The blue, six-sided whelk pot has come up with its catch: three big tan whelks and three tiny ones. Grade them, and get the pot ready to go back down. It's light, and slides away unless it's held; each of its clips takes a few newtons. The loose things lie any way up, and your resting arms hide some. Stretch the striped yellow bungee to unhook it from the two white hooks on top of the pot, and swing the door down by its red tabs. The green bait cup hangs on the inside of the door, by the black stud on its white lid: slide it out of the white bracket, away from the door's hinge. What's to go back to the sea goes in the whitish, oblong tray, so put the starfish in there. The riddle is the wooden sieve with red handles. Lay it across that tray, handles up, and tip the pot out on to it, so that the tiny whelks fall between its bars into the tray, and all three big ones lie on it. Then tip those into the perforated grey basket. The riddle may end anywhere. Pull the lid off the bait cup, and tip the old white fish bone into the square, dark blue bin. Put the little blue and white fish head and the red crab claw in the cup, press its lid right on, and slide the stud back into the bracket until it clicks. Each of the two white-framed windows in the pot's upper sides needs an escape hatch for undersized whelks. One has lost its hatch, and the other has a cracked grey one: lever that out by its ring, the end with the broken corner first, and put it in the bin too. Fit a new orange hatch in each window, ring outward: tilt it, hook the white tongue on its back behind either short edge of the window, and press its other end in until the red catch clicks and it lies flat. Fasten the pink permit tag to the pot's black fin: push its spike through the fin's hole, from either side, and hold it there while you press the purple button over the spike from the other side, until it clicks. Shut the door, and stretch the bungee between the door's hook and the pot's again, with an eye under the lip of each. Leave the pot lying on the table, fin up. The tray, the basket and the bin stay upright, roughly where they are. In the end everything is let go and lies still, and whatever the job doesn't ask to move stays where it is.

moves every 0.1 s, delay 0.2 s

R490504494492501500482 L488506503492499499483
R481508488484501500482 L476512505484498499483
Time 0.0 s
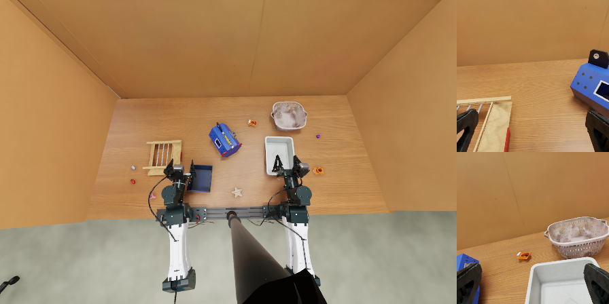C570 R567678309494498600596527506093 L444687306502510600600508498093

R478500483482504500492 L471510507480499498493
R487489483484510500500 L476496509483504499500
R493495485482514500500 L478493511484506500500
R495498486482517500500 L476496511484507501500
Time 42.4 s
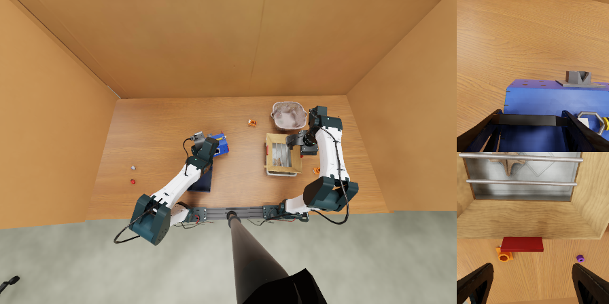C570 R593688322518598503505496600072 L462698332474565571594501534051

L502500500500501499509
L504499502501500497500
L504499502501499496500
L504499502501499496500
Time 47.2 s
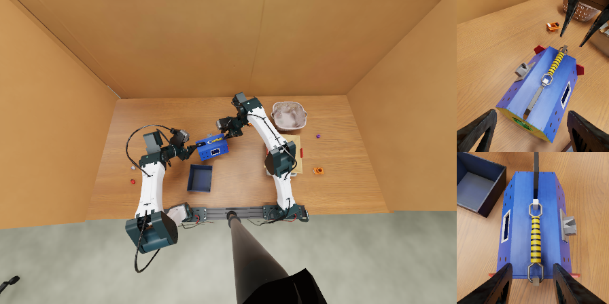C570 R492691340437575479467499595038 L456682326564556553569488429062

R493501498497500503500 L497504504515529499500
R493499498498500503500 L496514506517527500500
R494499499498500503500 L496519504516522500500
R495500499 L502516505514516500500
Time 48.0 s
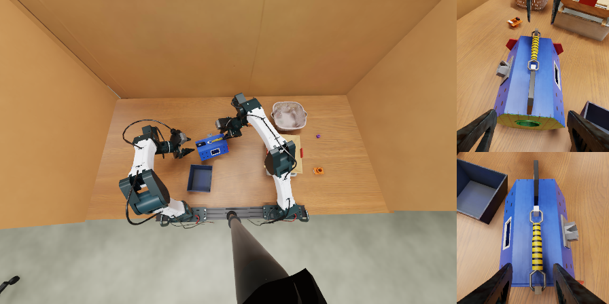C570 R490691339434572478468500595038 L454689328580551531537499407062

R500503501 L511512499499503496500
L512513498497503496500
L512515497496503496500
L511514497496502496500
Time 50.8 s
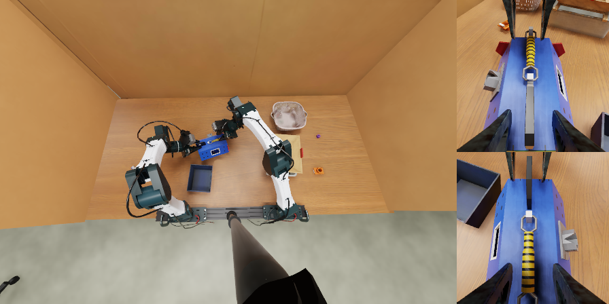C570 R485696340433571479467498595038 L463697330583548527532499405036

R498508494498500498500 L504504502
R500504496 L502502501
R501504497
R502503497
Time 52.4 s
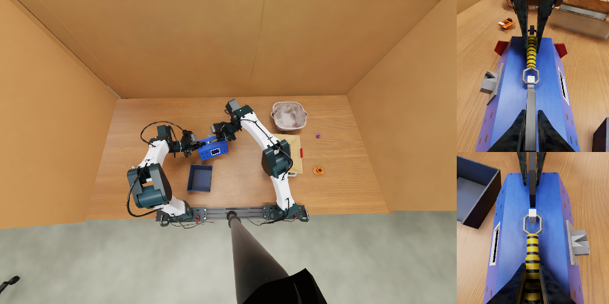C570 R484700338434572477468501595011 L464698331583548528533499405006

R499498502501500501489 L500499499499499500494
R500498501501500500489 L500499499499500500494
R500498500
R500498501
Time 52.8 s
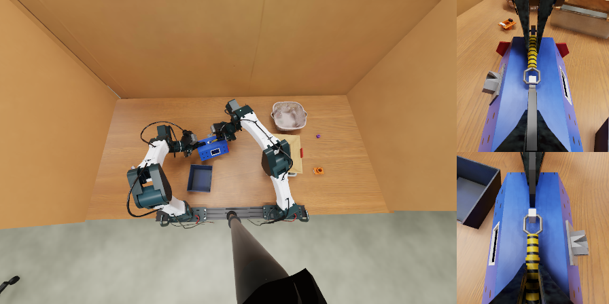C570 R484700338435572477468501595011 L464698331583548528533499405006

R500498501
R499498501
R499498501
R500498501
R500498501
R500498501
R499498501
R500498501
R500498501
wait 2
R503498502
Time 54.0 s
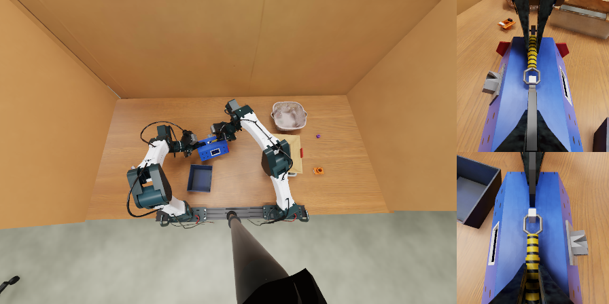C570 R484700338435573477467501595011 L465698331583548527533498405006

R506498503
R508498504
R509498506
R510498505
R512498506
R512498506
R511498507
R510498507 L499500501
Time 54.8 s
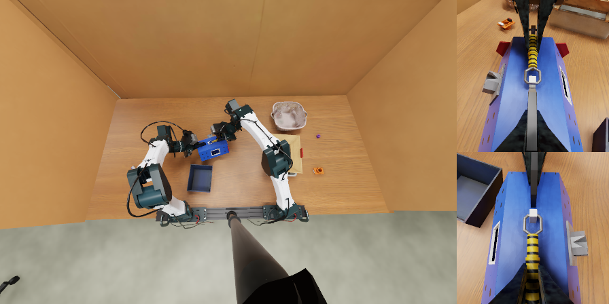C570 R484700338436573476466501594011 L465698330583548527532498405006

R510498507 L498500502
R510498508
R510498508
R509498507
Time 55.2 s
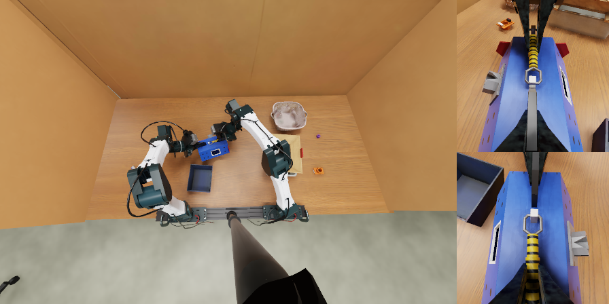C570 R485700338436573476466501594011 L465698330583548527532498405006

R507499506
R505500505
R503500503
R503500503
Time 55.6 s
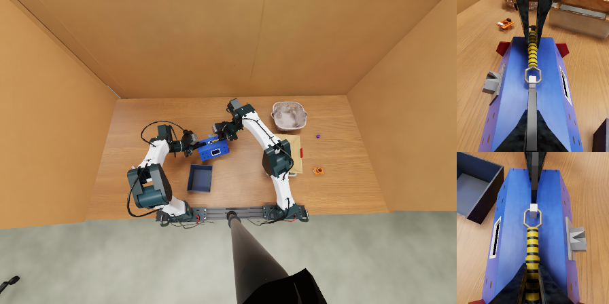C570 R486700339435572477466500594011 L465698331583549527532498405006

R502500502
hold
hold
hold
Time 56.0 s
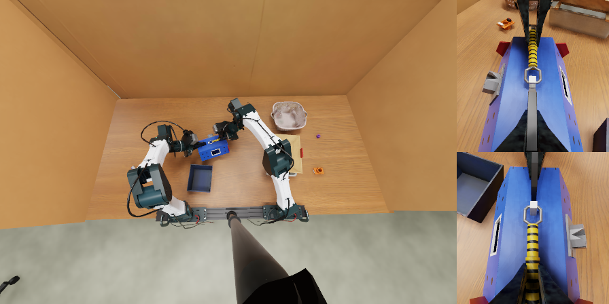C570 R487700339435572477466500594011 L465698331583549527532498405006

hold
R500498501500501497490
R500496500502501494490
R499495502504501492490
R497495501504500490490
R496496500505500489490 L499502499
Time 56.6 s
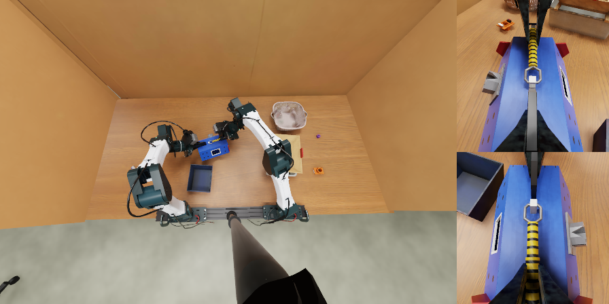C570 R488698339438575477468502595011 L465697331584547527532498405006

R495497500506499489490 L499503499
R495499500504500491490 L499504499
R495501500503500494490 L499504499
R491503498502500496490 L499503499
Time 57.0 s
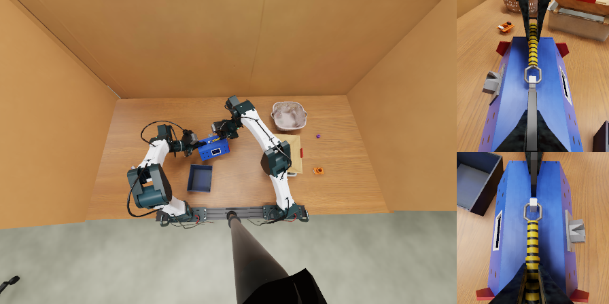C570 R488696339445581480467502595011 L465697331584547527532498405006

R486504497502500497490 L499503499
R483504495502499498490 L499502499
R482504495 L500502499
R483503495
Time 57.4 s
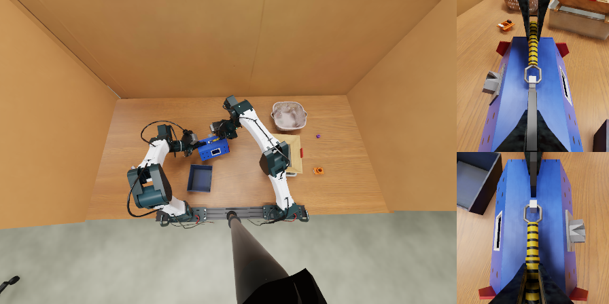C570 R487697339446582480468502595011 L465698331583548527532498405006

R482503494
R481503494
R481503494
R482503494 L501500498
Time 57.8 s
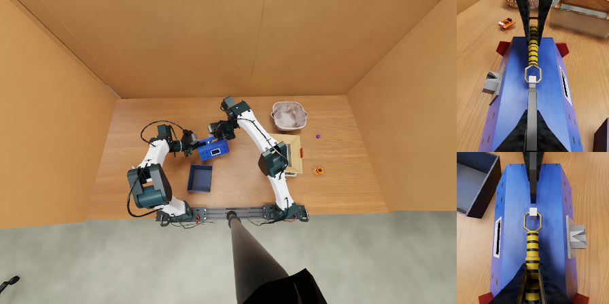C570 R484698338447582480468502595011 L465698331583549527532498405006

R484503494 L502500498
R485503494 L502500499
R486502494 L502500498
R486502494 L502500498
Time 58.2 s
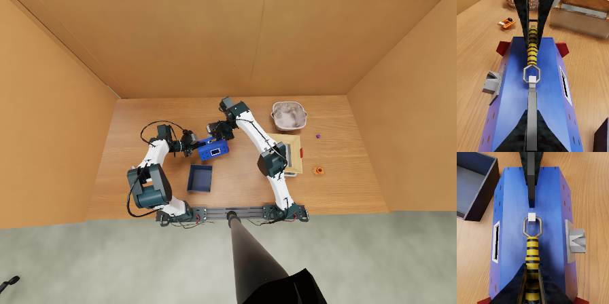C570 R483698338447582481469502595011 L465698331583549527532498405006

R486502494 L502500499
R487502494 L502500499
R488502494 L502500499
R491503496 L502500499
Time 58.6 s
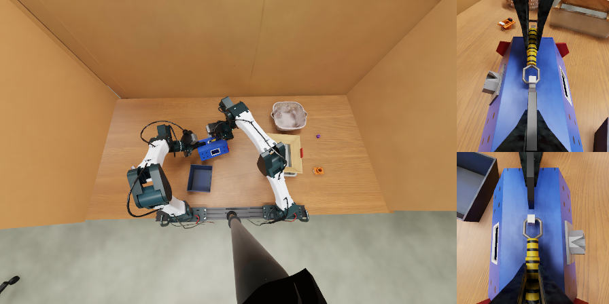C570 R483698338447583482469501595011 L464698331583549528532498405006

R493502495 L502500499
R495503496 L502500499
R497504497 L502500499
R499504497
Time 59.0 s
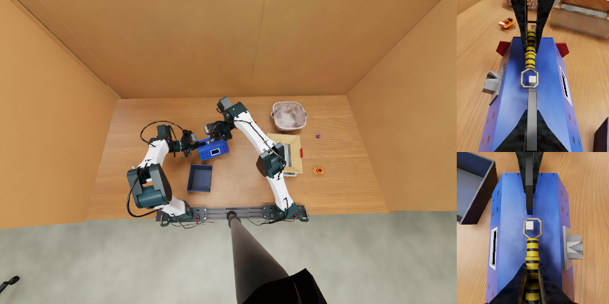C570 R481697338447583482468500595011 L464698331583549528533498405006

R499504497
R500503498
R500503498
R500503498
R500501498
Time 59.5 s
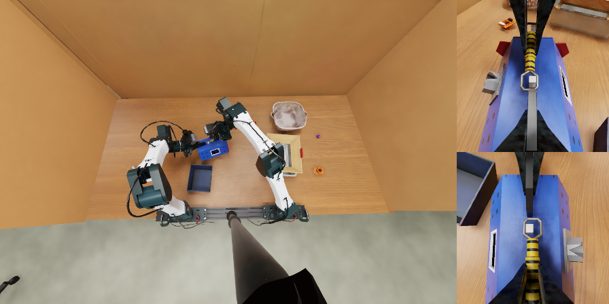C570 R481698338447583482468500595011 L464698331583549528533498405006

R500501498
R500501498
hold
hold
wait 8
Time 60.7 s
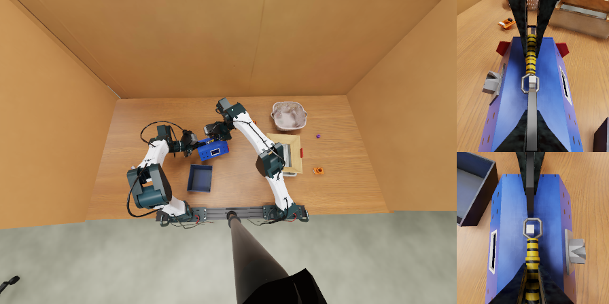C570 R480698337447583481468501595011 L464698331583549528533498405006

hold
R501494500501500500490
R501489500502500501490
R501485500503500502490
R502480499504500502490
R502480499504500502490
R501479500504500502490
R501479500504500502490
R501479500505500503490
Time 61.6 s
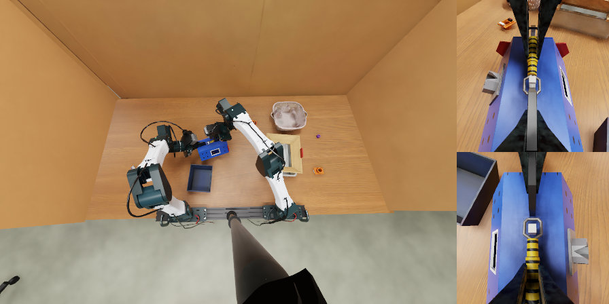C570 R481699337448583481468502595011 L464698331583549528533498405006

R501479500505500503490
R501479500504500502490
R501481501504500502490
R500488502503500501490
R500493502
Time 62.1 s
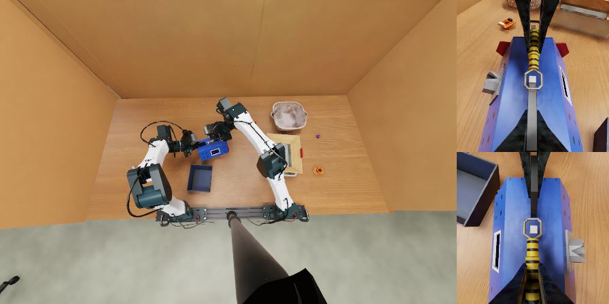C570 R481695337446582483468498595011 L464698331583549528533498405006

R500496502
R500497502
R500498501
hold
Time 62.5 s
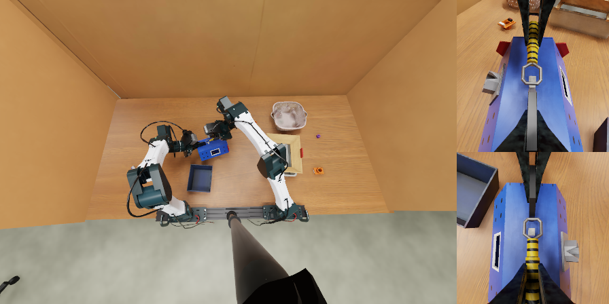C570 R480694337445582484468497595011 L464698331583549528533498405006

hold
hold
R508495513499505501490
R515490525498509502490
R518489533498511503490
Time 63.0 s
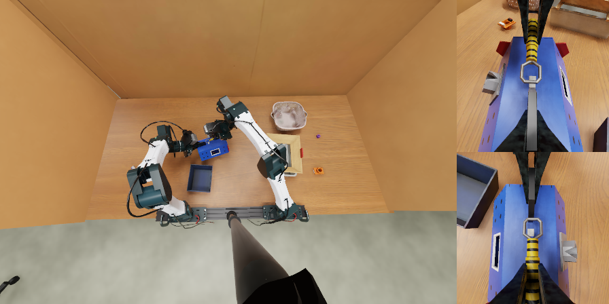C570 R481691337445582485468496595011 L464698331583549528533498405006

R523505541495514503490
R525523543491515502490
R522531537489514502490
R520535536489514502490
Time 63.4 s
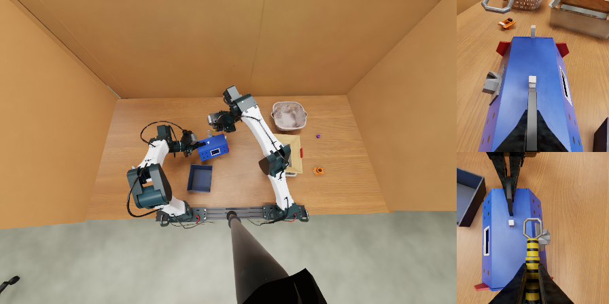C570 R488684349440580495481492598011 L464698331583548528533498405006

R519536535491514503490
R518537534491513504490
R520544531489513503490
R520553530488512503490
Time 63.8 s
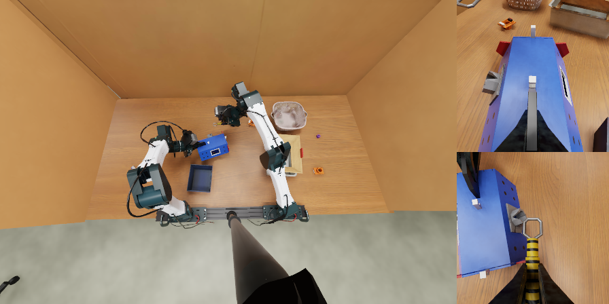C570 R492687359437578501492492599011 L464698331583549528533498405006

R519557528488512503490
R519562523487511502490
R519565521487511502490
R518564519487510502490
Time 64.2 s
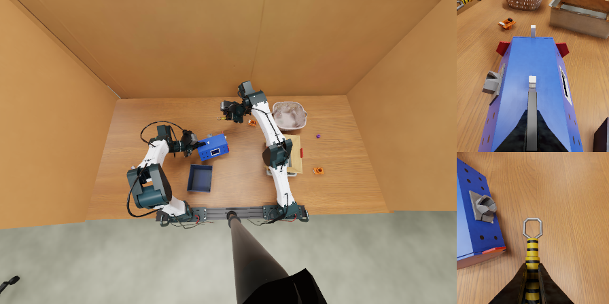C570 R498695370434575508505493600011 L464698331583548528533498405006

R518567517487509502490
R518568516488509502490
R517566513488508502490
R515557506488507501490
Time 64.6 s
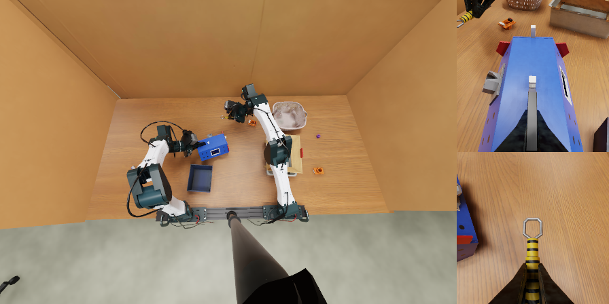C570 R501705377433573512512495599011 L464698331583548528533498405006

R512553502489505501490
R509550499490503501490
R509551498490503501490
R509552496490503501490
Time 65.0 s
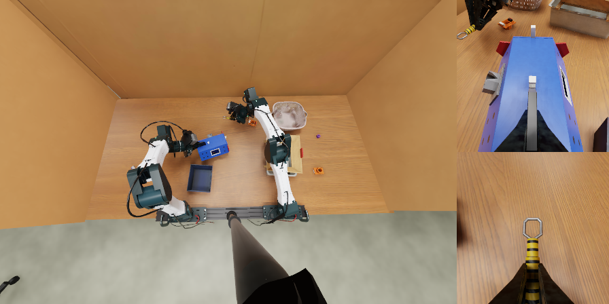C570 R502712380433573513516497599011 L464698331583548528533498405006

R510550496490503500490
R510546495490502500490
R510541496491502500490
R510541496492502501490
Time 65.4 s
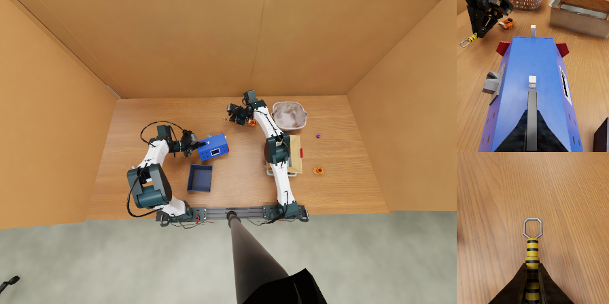C570 R502717380433573513517499599011 L464698331583548528533498405006

R510541497492502501490
R510543494491502500490
R509540495491502500490
R509539494491502500490
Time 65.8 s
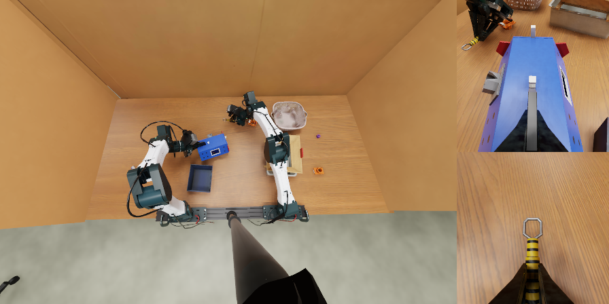C570 R503719381433573513517499598011 L464698331583548528533498405006

R509537494491502500490
R509536495492502500490
R509535495492502500490
R509535494492502500490
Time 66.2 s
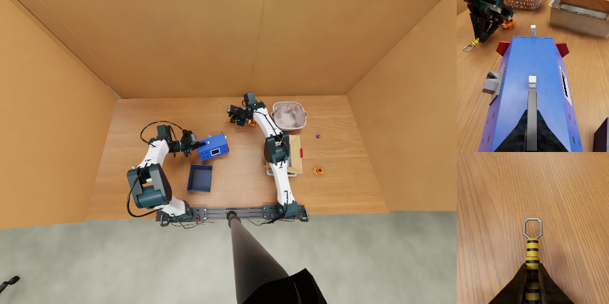C570 R503720381433573513517499598011 L464698331583548528533498405006

R508531494492502500490
R505519496495501500490
R501505499
R500502499
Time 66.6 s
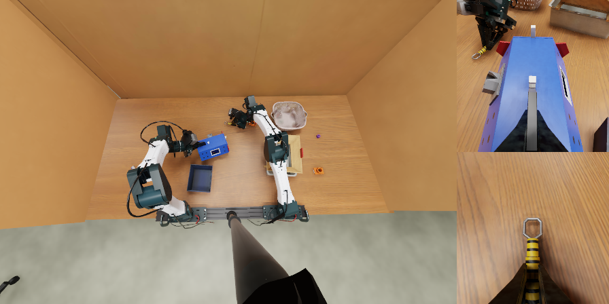C570 R505729379433574509519506598011 L464698331583548528533498405006

R499502499
R499502499
R499502499
hold
R500502499
hold
R500502499
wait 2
R500502499500500500519
R500502499500500500519
R501502499499500499515
R503502501
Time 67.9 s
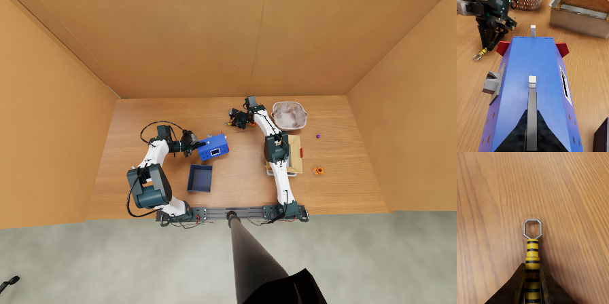C570 R504728379431572508518507598028 L464698331583548528533498405006

R503502502
R503501503
R502501503
R501501503
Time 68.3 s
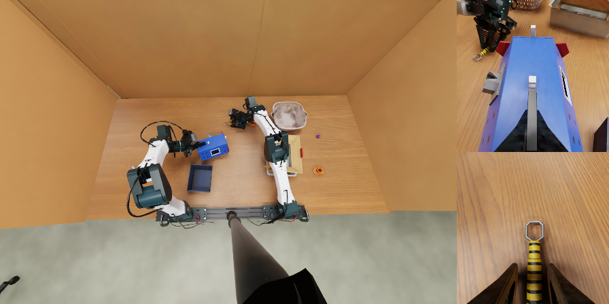C570 R504728379431572508518507598029 L464698331583548528533498405006

R501501503
R501501502
hold
hold
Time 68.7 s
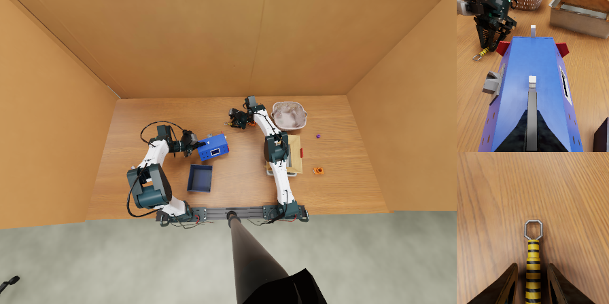C570 R505728379432573508519507598029 L464698331583548528533498405006

R509492499501500500540
R517483498501500500540
R522467491499501497540
R525450487499503495525
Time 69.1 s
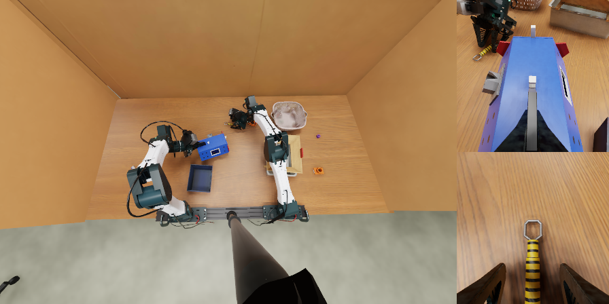C570 R505728379432573508518506598068 L464698331583548528533498405006

R522432483501504494513
R515415482504503496500
R504421490507501500500
R498419485508499503500
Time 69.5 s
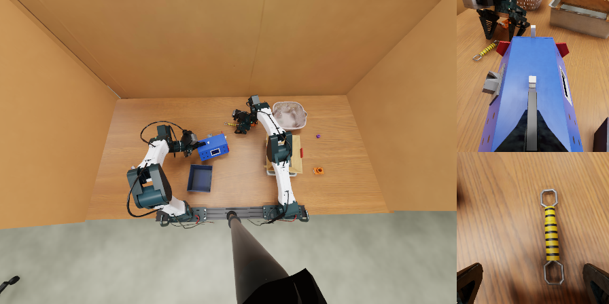C570 R514722371442582501523515596092 L464698331583548528533498405006

R496423474505497503500
R493421461504492505500
R490432472507492507500
R484432467508489508500
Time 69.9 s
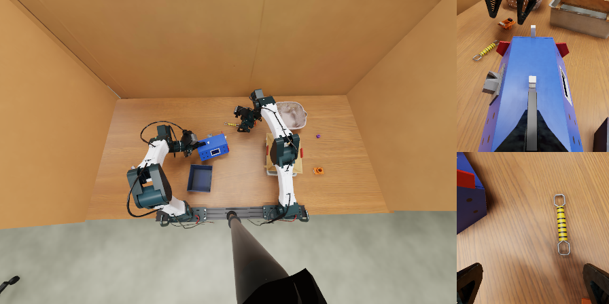C570 R517706365446584500523515596092 L464698331583548528533498405006

R478443461505485509500
R473446455505481510500
R472448461507481512500
R467455463508478512500
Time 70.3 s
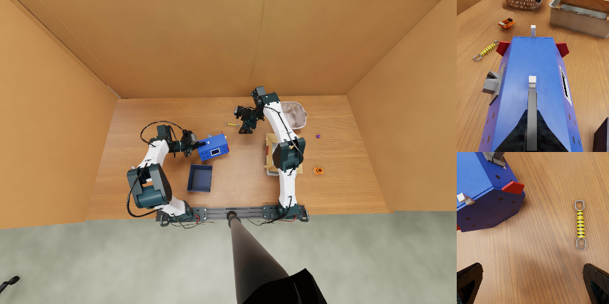C570 R515696355446584495513515598092 L464698331583548528533498405006

R463462463508475510500
R459475469510474506500
R457483478512475503500
R469488487510483502500
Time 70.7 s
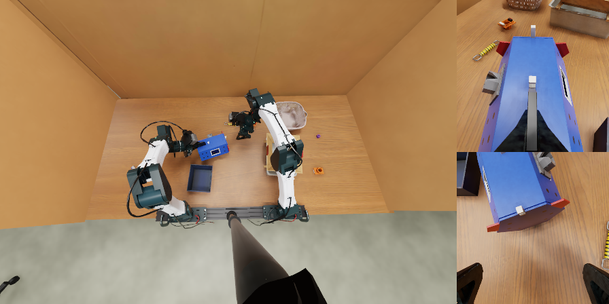C570 R507692345448584484492513599092 L464698331583548528533498405006

R477499493508487498500
R482502497508490495500
R482502498509490495500
R481500496508491496500
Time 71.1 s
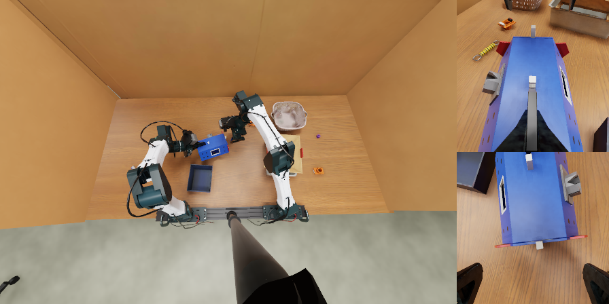C570 R500695342457588483477508597092 L464698331583548528533498405006

R484497497507493498500
R487494498506495499500
R488492498505496501500
R487492498505496501500
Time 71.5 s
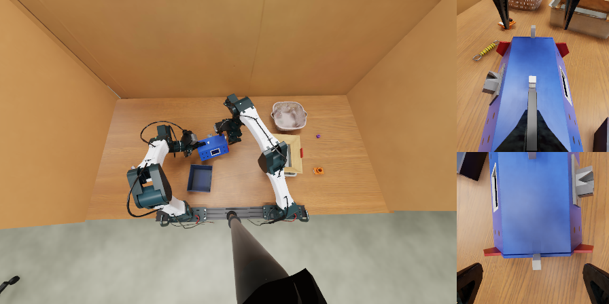C570 R497700342468593485471506596092 L464698331583548528533498405006

R485492498504496502500
R485492497504496502500
R486491497503497503500
R487488496503497504500
